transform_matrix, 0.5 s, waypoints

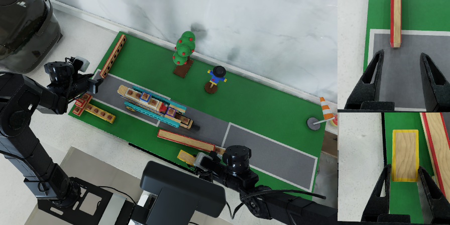R 225 -56 97, 9 72 -69, 99 -13 -1, 31. L 400 419 81, 74 -2 -67, -3 -100 0, 41. Camera 179 19 740, 27 10 -96, 35 -94 0
right matrix: 0.098 0.991 0.089 0.225 0.681 -0.132 0.720 -0.056 0.726 -0.010 -0.688 0.097; gripper: 0.031
left matrix: 0.671 -0.034 0.740 0.400 -0.023 -0.999 -0.024 0.419 0.741 -0.001 -0.672 0.081; gripper: 0.041

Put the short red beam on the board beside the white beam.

right matrix: 0.090 0.992 0.088 0.220 0.675 -0.126 0.727 -0.103 0.732 -0.006 -0.681 0.066; gripper: 0.000
left matrix: 0.677 -0.027 0.736 0.406 -0.016 -1.000 -0.022 0.423 0.736 0.003 -0.677 0.071; gripper: 0.040
